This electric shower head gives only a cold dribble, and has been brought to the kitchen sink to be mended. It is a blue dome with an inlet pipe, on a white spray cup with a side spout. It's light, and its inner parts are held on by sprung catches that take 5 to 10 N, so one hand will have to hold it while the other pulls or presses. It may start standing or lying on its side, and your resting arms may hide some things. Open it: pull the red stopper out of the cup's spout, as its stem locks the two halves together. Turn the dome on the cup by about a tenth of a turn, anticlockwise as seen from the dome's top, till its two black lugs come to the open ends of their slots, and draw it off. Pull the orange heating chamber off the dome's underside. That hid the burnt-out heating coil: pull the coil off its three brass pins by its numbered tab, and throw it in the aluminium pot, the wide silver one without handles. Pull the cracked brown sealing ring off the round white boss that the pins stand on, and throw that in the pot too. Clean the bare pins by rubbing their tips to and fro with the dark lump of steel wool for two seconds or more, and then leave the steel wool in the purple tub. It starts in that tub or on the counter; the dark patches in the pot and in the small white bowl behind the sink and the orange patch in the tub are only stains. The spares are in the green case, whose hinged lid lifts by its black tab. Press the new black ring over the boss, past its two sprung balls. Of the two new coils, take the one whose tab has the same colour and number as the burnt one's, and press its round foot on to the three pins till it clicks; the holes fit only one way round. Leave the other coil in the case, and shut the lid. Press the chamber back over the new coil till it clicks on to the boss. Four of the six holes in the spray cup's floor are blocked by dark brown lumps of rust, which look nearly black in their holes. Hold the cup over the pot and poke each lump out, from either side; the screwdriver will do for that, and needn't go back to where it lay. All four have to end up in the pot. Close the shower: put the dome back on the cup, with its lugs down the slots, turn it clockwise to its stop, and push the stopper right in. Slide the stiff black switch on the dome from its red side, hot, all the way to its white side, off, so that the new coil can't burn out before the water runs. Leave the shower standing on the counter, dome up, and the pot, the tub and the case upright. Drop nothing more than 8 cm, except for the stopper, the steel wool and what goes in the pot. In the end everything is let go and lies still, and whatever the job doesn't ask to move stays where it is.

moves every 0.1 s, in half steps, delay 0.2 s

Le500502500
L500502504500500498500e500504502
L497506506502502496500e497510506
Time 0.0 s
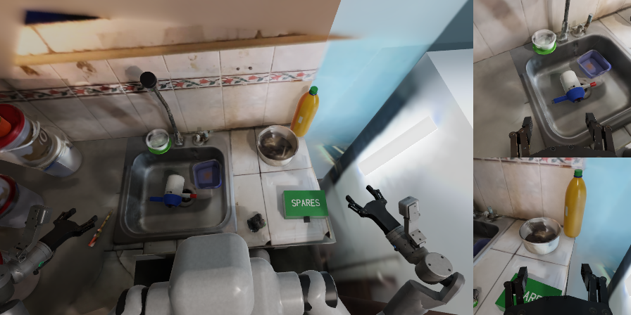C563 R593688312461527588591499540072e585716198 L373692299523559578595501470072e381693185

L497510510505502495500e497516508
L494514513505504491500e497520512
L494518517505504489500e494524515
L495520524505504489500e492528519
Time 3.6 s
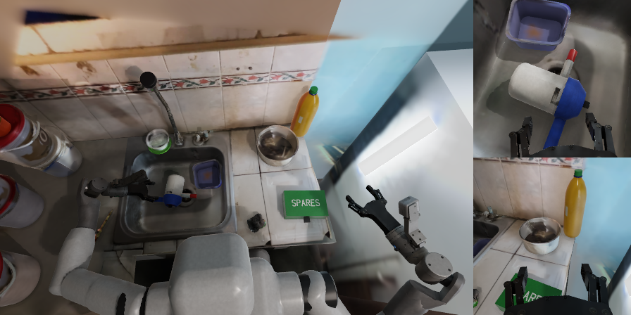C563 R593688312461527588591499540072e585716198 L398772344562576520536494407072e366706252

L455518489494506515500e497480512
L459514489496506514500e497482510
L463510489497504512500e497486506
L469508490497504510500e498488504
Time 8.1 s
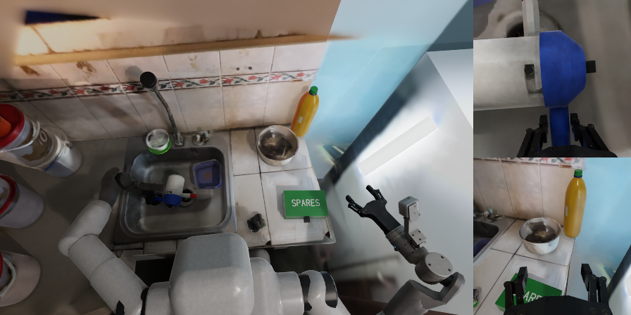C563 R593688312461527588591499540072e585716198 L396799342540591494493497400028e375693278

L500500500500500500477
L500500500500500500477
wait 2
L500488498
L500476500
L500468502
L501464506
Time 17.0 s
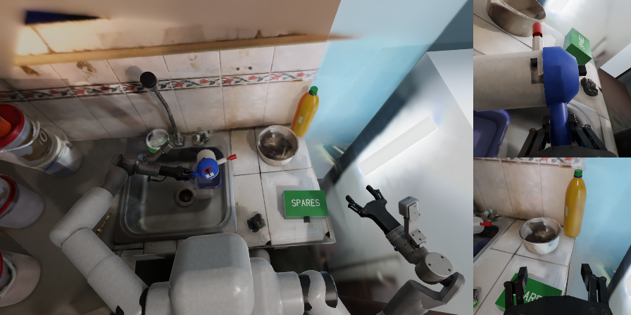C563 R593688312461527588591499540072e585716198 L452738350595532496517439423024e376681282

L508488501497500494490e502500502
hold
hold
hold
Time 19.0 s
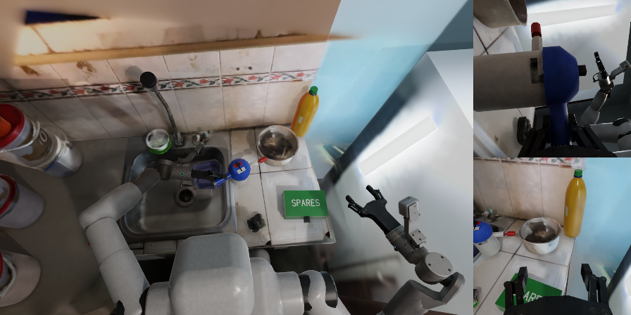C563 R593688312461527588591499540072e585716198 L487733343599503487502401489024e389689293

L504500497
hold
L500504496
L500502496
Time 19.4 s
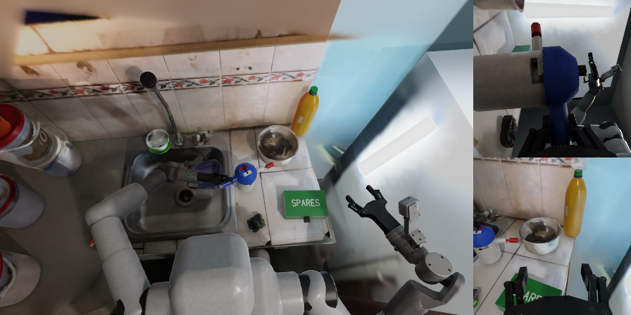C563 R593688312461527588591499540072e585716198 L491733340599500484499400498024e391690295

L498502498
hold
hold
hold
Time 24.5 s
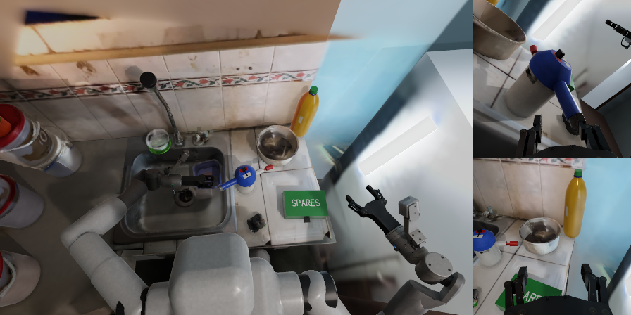C563 R593688312461527588591499540072e585716198 L474738342599511501508433426046e376691280

L491496495538496503500
L491498495536496504500
L493498495536496504500
L493496495538498505500
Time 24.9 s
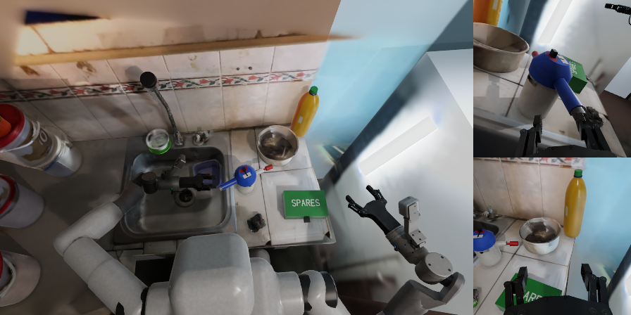C563 R593688312461527588591499540072e585716198 L472738342599513507512457411046e372691276

L495498493536498504500
L495498493536496504500
L495498491536496504500
L495500491536498504500
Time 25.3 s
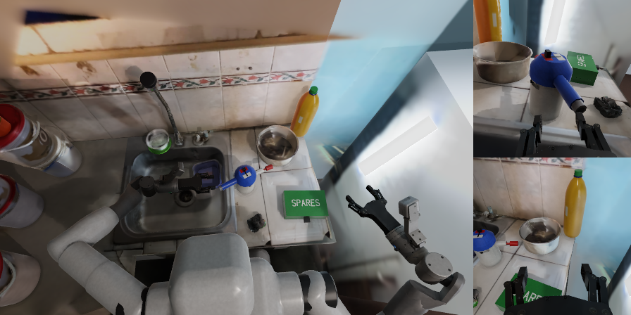C563 R593688312461527588591499540072e585716198 L471738342598514512515484402046e370690272

L495502489536498504500
L495502489536496506500
L497500490536496506500
L499498490536498504500
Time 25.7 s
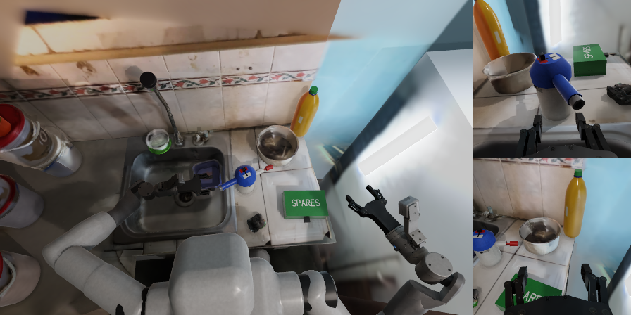C563 R593688312461527588591499540072e585716198 L470738340597514518517512402046e368690268

L499500490534498506500
L499502490534496506500
L499500488536496506500
L499502488536498506500
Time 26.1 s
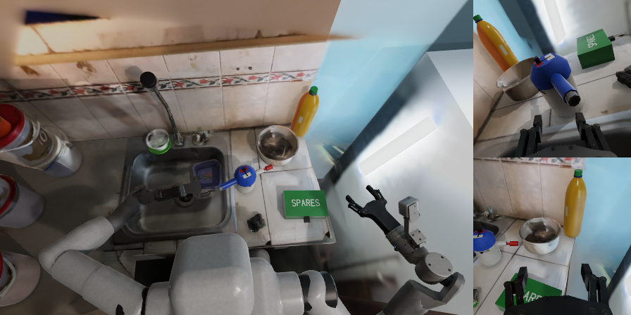C563 R593688312461527588591499540072e585716198 L470738339596513524517539410046e366690265

L501498490536498506500
L503498492536496506500
L503496490536496506500
L503498490534496506500
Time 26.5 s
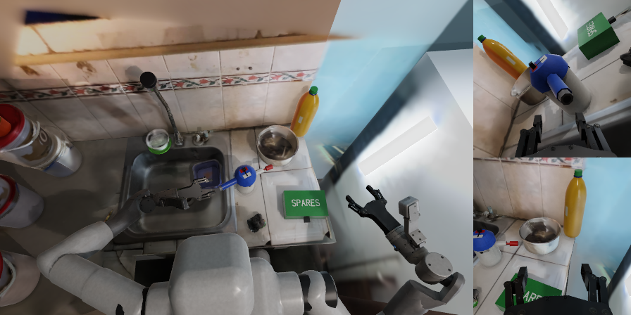C563 R593688312461527588591499540072e585716198 L471738337595511529516563424046e365690262

L503498492534494506500
L503500492533494508500
L501500494520496504500
L501498494518498504500
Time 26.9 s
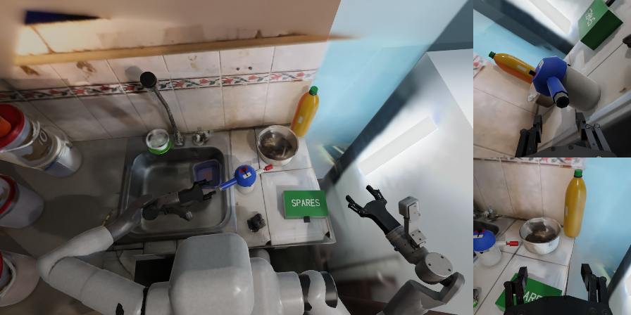C563 R593688312461527588591499540072e585716198 L472738336593508535514582444046e364692260

L503498494523496507500
L503498494522496505500
L503500494522496505500
L502500496523496507500
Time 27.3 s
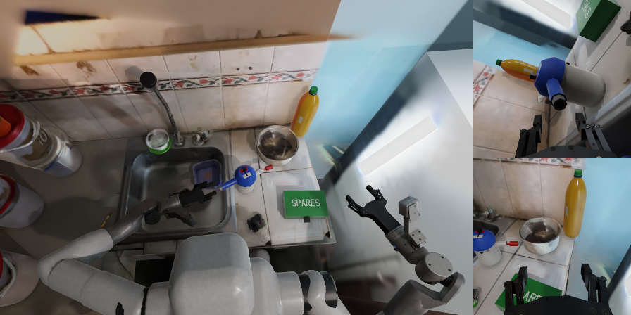C563 R593688312461527588591499540072e585716198 L472738335592506538511590459046e364692258

L503500494521496507500
L502498496522494505500
L503500494523494507500
L505500493523496507500
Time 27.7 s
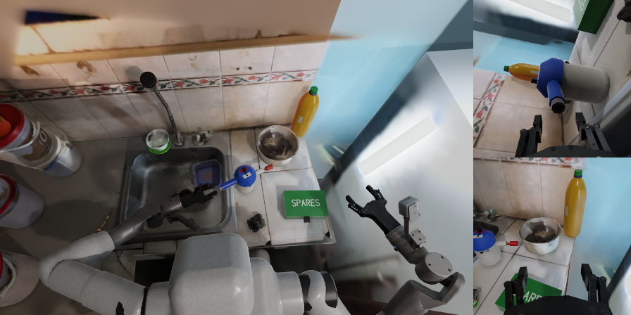C563 R593688312461527588591499540072e585716198 L473738334591504542507597475046e364693258

L505500495521496507500
L505502495521496509500
L507502493521496507500
L505502495512498503500
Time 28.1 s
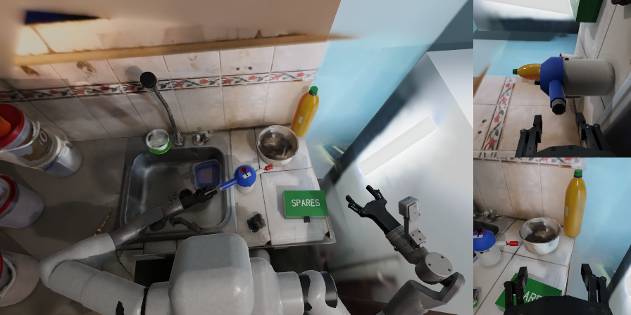C563 R593688312461527588591499540072e585716198 L473737334589501545502600493046e364694257

L503504494
hold
hold
hold
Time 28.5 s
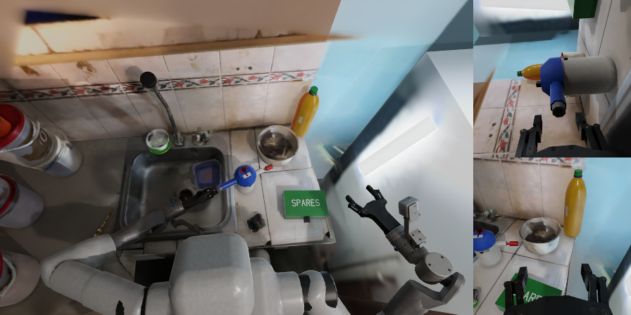C563 R593688312461527588591499540072e585716198 L474737333589500546500600501046e364695258

L512502503
L523502509
L529500514
L526498515
L520496515
L522496515500498500493
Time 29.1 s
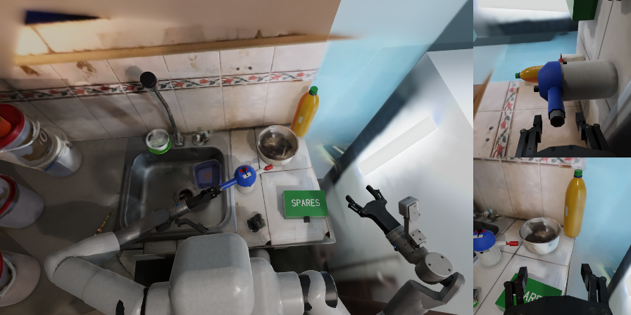C563 R593688312461527588591499540072e585716198 L478738334589500546500600500046e365697261

L524498517500498500493
L528496516
L526496515
L522496515
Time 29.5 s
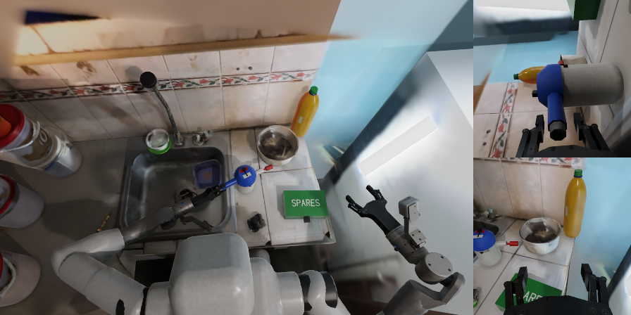C563 R593688312461527588591499540072e585716198 L483738337588501547499600499041e368698264

L511496509500500498460
L501496506500498500460
L500496504500498500473
L500500502500500500477
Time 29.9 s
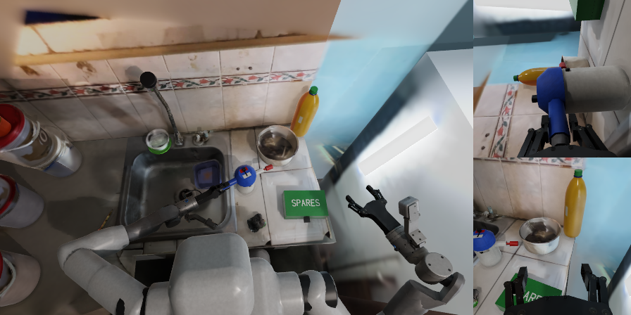C563 R593688312461527588591499540072e585716198 L487738338588500547500600500026e370700267

L498500502500500500477
L498500504500500500477
L497498512500510500490
L494494517500520500490
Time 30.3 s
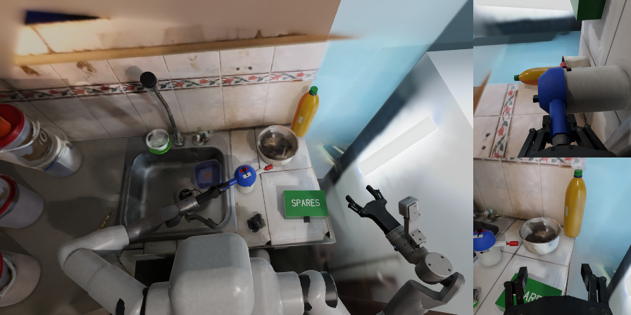C563 R593688312461527588591499540072e585716198 L487738339588500547500600500024e370700268

L493494521502522500490
L494494519502520500490
L496496520502520500490
L498496518502518500490
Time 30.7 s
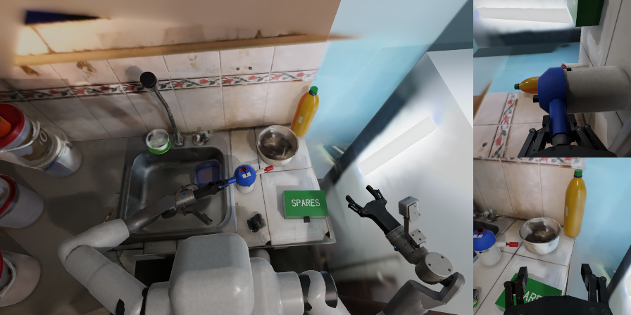C563 R593688312461527588591499540072e585716198 L486737341594500535500600499024e371699270

L498496516502516500490
L501496512502514500490
L501496512500514500490
L501496510500514498490
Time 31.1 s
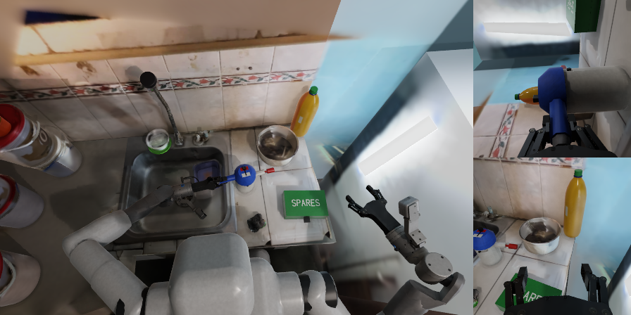C563 R593688312461527588591499540072e585716198 L485737344597501523499600500024e374698275

L501496510502512498490
L501496510500510500490
L501494508500510500490
L501496506502506500490
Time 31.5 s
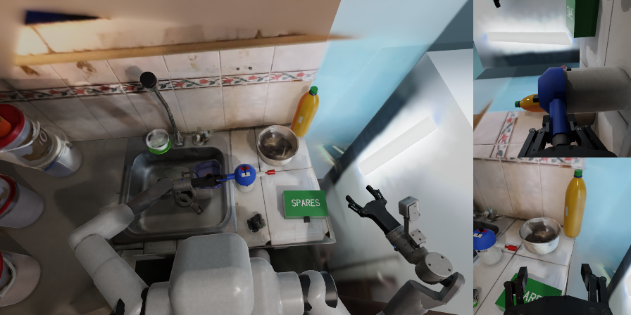C563 R593688312461527588591499540072e585716198 L484737346599500514500600499024e377698279

L503496504502506498490
L503498504500508498490
L503498506500508500490
L503498506500508500490
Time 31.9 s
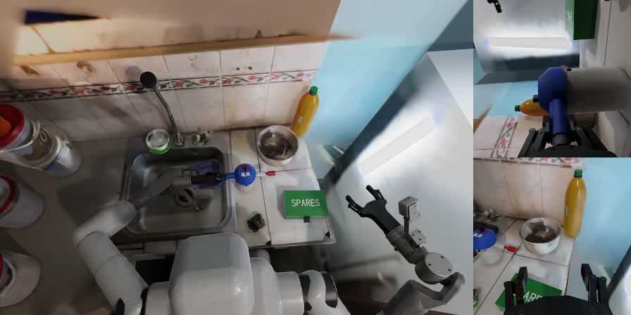C563 R593688312461527588591499540072e585716198 L484737347600500509500600500024e379699282

L501498506500508500490
L502500504500508498490
L503500504500508498490
L503500504500508500490
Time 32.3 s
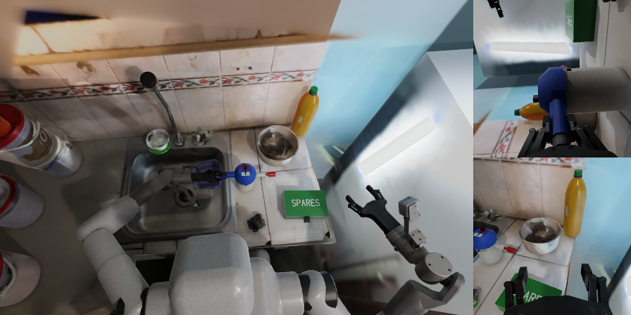C563 R593688312461527588591499540072e585716198 L484737349600500504500600500024e382699285

L503500504500508500490
L502500504500508500490
hold
Le505490507
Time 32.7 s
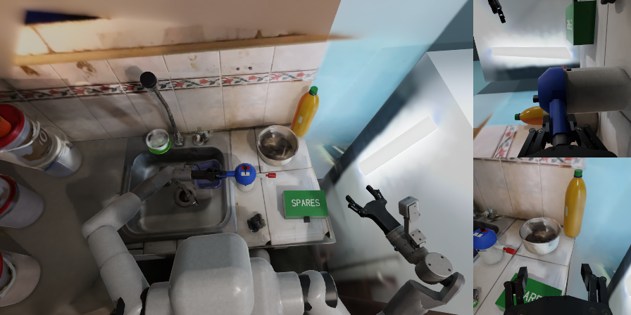C563 R593688312461527588591499540072e585716198 L484738350600500499500600500024e385699288

Le502490504
hold
hold
hold
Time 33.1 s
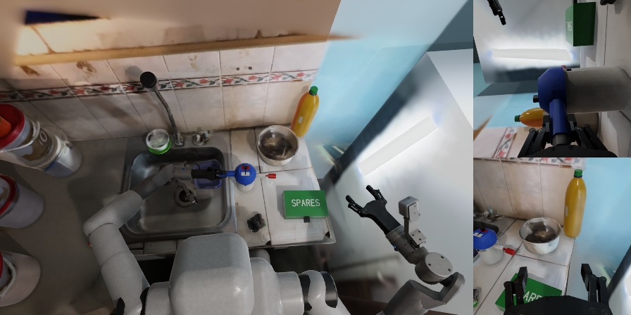C563 R593688312461527588591499540072e585716198 L484738350600500498500600500024e387699289

R499504508500500496500e506496503
R498518532498496486500e521488511
R494536566497492473500e544474523
R483552593497486461500e560462535
R465568611498480451500e571450547
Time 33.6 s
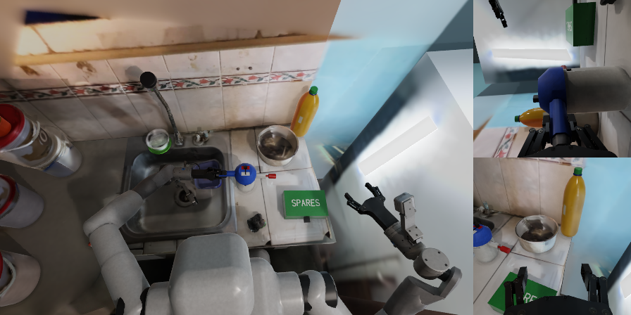C563 R593691317463530588591492541072e588714200 L484738350600500498500600500024e387699289

R441578618502472446500e575440559
R414588613505464444500e572434569
R388600597509456445500e569428581
R366606573510450449500e558426588
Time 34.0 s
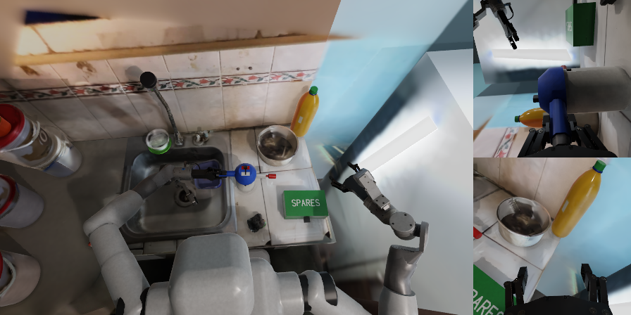C563 R585704340464542583575459553072e601704210 L484738350600500497500600500024e387699289

R356614539509446457500e547430592
R354614509508442465500e535434591
R365610480505444472500e524442585
R388596462502452480500e513452572
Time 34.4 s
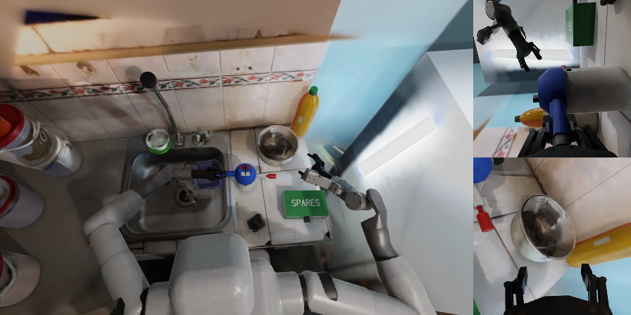C563 R559723354452548573533433566072e612691227 L484738350600500497500600500024e387699289

R418574458499464488500e507466555
R453546468499478494500e502480532
R484520486498490498500e500492514
R498506496
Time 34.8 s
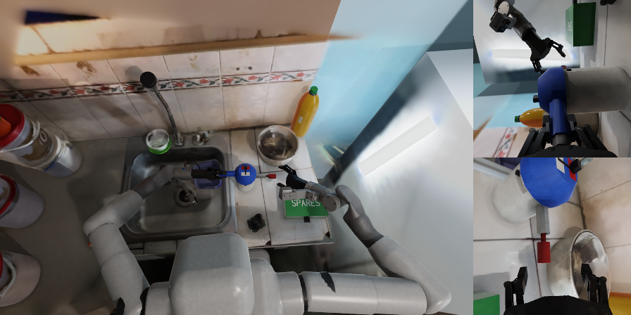C563 R538740348438553558504428570072e615682240 L484738350600500497500600500024e387699289

hold
hold
hold
R493506505500500500461
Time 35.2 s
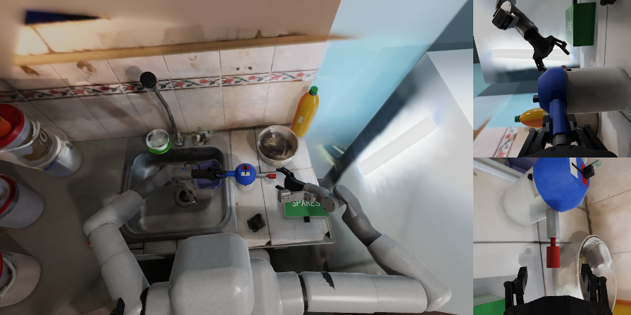C563 R537741346437554556501429570072e615681242 L484738350600500497500600500024e387699289

R489510509500502500461
R484516512498502500473
R482518514498500500492
R482520514
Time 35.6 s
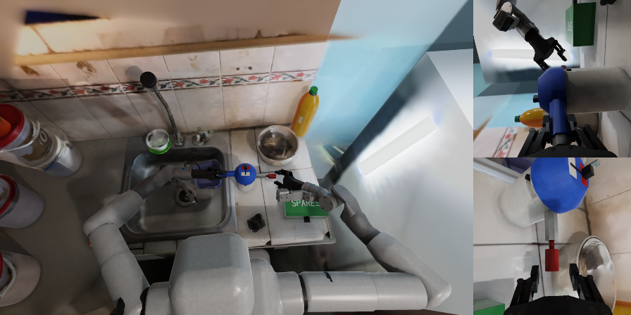C563 R536742348437553557502428570038e615679245 L484738350600500497500600500024e387699289

R484522514
R489516507
R498510502498500500466
R500504500500500500466
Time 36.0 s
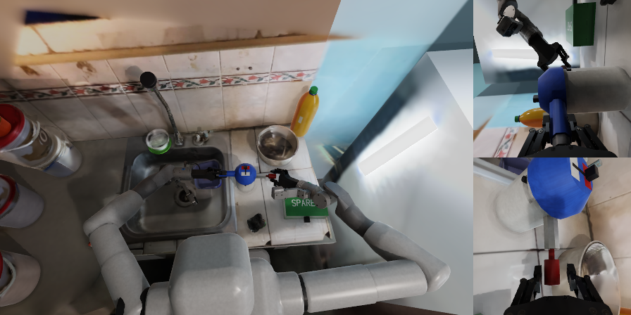C563 R532745351437553556502429570034e615674253 L484738350600500497500600500024e387699289

R500502500500500500479
R500502498500500500481
R500502498500500500481
R500502500500500500481
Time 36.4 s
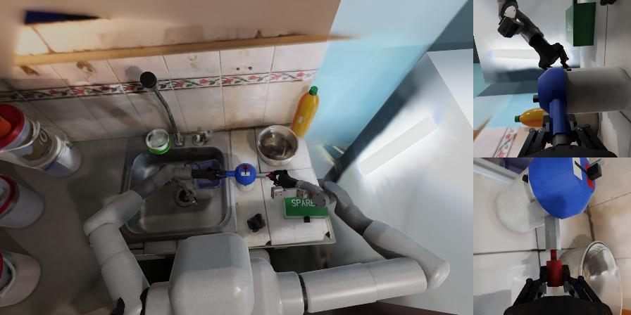C563 R532746351437554556502429570019e615674254 L484738350600500497500600500024e387699289

R512502499
R522500499
R530500500
R528500501
R526500501
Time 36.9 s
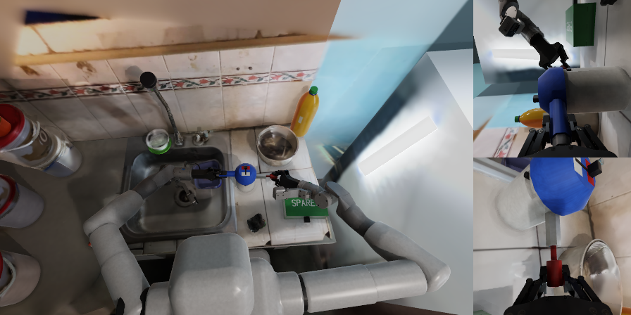C563 R534746351437553556502429570019e615675252 L485738350600500497500600500024e387699289

R520500502
R518498502
R518498502
R520498502
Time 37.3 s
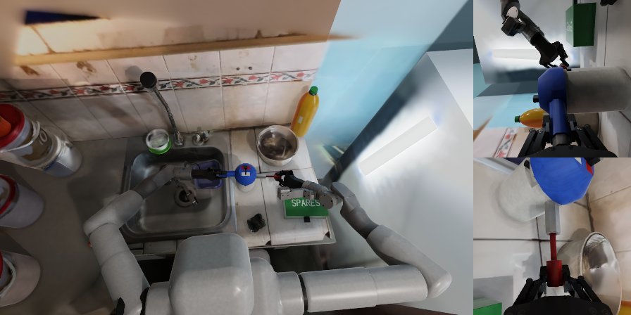C563 R538746350437554556502429570019e615677249 L485738350600500497500600500024e387699289

R518498502
R516498502
R514498502
R512498501
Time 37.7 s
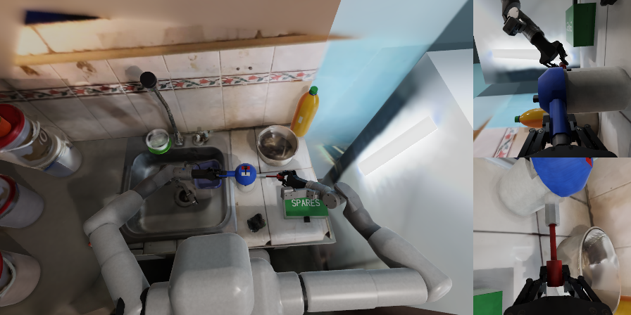C563 R541746350437554556502429570019e615678247 L485738350600500497500600500024e387699289

R512498503
R512498503
R510496501
R508496503
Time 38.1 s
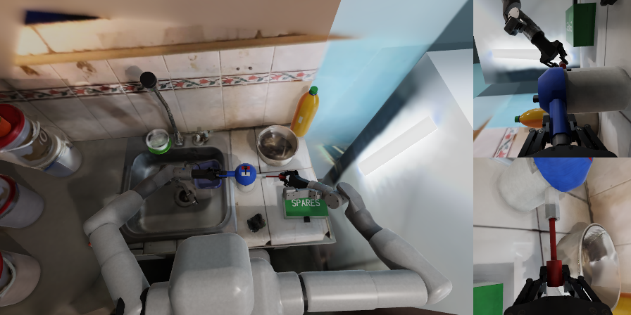C563 R543746350437554556502429571019e615679246 L485738350600500497500600500024e387699289

R508494503
R508496503
R508494503
R508494503
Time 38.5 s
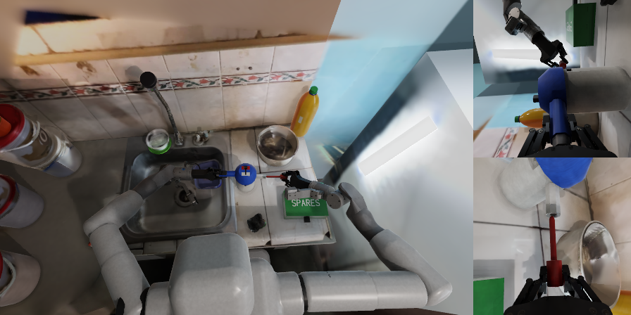C563 R545746350437554556502429571019e615679245 L485738350600500497500600500024e387699289

R508492503
R508492503
R508492503
R510494503
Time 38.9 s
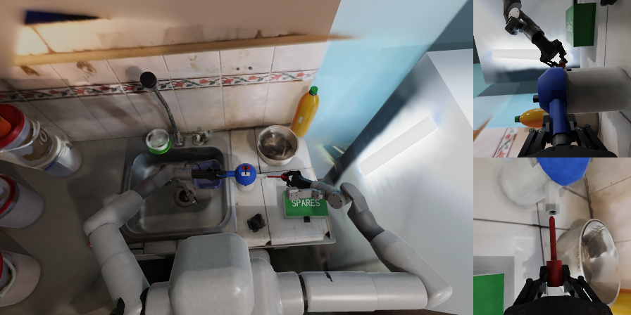C563 R546746350437554556502429571019e615680244 L485738350600500497500600500024e387699289

R507494505
R503494504
R502496502
R500496502
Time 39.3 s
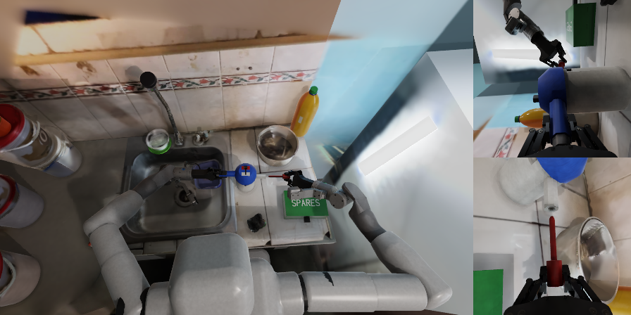C563 R547745350437554556502429571019e615680243 L485738350600500497500600500024e387699289

R500496502
R502496502
R502496502
hold
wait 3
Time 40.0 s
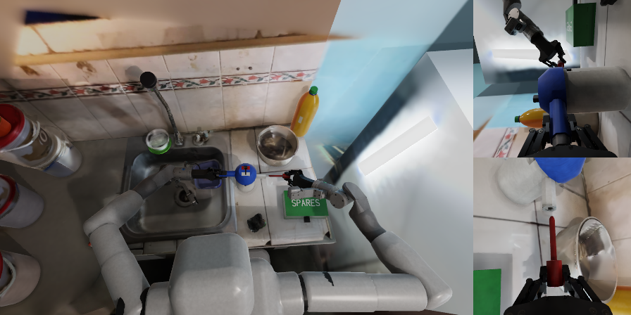C563 R547745350437554556502429570019e615680243 L485738350600500497500600500024e387699289

R504504502496502500490e500498504
R519514508488508499490e501492512
R539528515478516499490e499484522
R550542518468520500490e498480534
R554548517460524501490e497478544
R553546514455528505490e494478548
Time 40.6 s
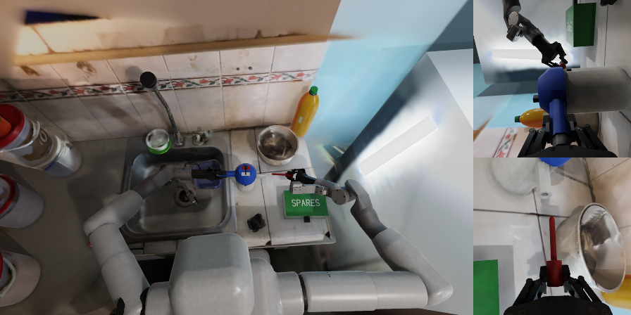C563 R552748353441560555508437578019e615678246 L485738350600500497500600500024e387699289

R543540511453528506490e492478551
R531530510455526509490e489478555
R515520508458522513490e487484555
R503514504460520515490e486488551
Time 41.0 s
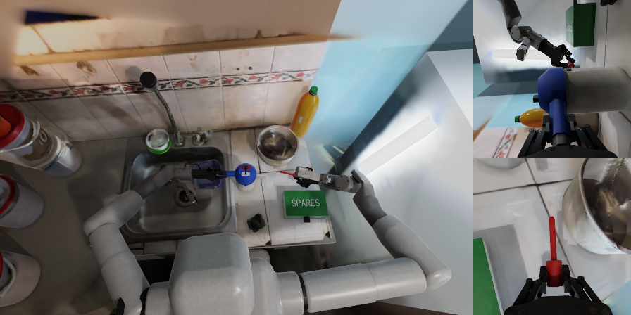C563 R562756355447573543528467590019e614674255 L485738350600500497500600500024e387699289

R493508505466516514490e487492545
R489504505474512511490e490496533
R492504501485506508490e493498521
R498504500494502503490e497498508
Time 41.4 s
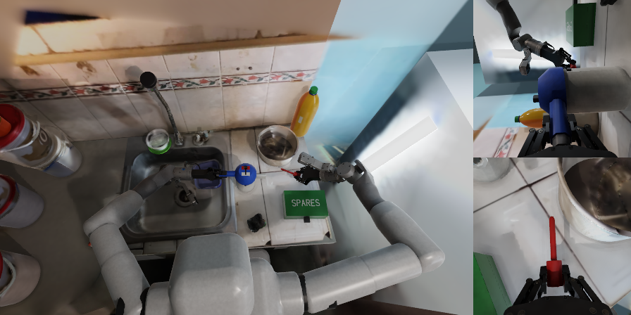C563 R562758356444577531542495590019e612671264 L485738350600500497500600500024e387699289

hold
hold
hold
hold
